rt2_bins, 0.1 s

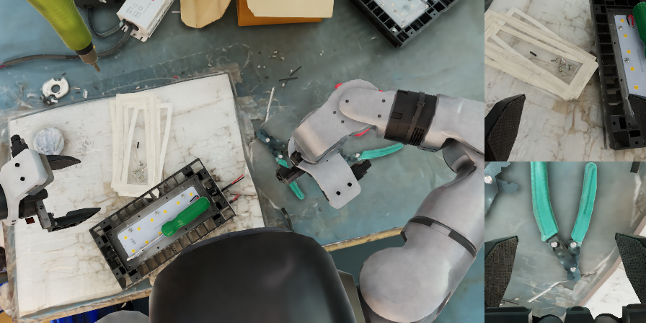R 195 -125 49, -1 0 -100, -40 92 0, 72. L 229 214 93, 12 -73 -68, -96 -27 11, 82. Camera 93 0 663, 20 -5 -98, -23 -97 0

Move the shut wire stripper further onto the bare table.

0 128 128 128 128 128 128 31 128 128 128 128 128 128 0
